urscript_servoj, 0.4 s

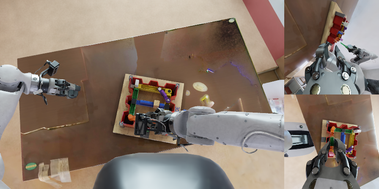R joints 48 -62 -54 -127 -1 1 10, 319 -1 225, 17 60 -78, 98 -5 18, 11. L joints -142 34 142 -60 -41 2 -80, 444 300 172, 7 -83 -55, 29 -51 81, 15. Camera 190 16 1005, 28 1 -96, 4 -100 0
servoj([0.8314, -1.0817, -0.9374, -2.2222, -0.0089, 0.0114, 0.1698]) # right
rq_move(231) # right
servoj([-2.4855, 0.5931, 2.4727, -1.0532, -0.7094, 0.0416, -1.3959]) # left
rq_move(222) # left

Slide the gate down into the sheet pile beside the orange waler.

servoj([0.7805, -1.1534, -0.8925, -2.2015, 0.1690, 0.0309, 0.2666]) # right
rq_move(255) # right
servoj([-2.4897, 0.5897, 2.4821, -1.0528, -0.7129, 0.0394, -1.3933]) # left
